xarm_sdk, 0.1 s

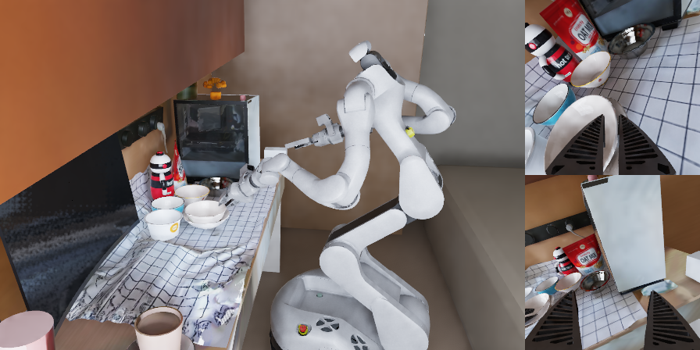R 343 -253 229, 93 3 -37, -8 -96 -28, 119. L 525 130 74, 70 -34 -63, -68 -57 -45, 23. Base. Camera -196 1767 850, 30 -89 -34, -95 -32 0
right.set_servo_cartesian([342.5, -252.7, 228.7, -142.9, -62.1, -38.8])
right.set_gripper_position(841)
left.set_servo_cartesian([525.0, 130.0, 73.8, -144.4, -39.2, -74.4])
left.set_gripper_position(163)
base.move(0.0, 0.0, 0.0)

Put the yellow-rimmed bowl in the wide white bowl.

left.set_servo_cartesian([519.6, 119.3, 97.5, -144.5, -39.6, -74.6])
left.set_gripper_position(212)
base.move(0.0, 0.1, 0.0)
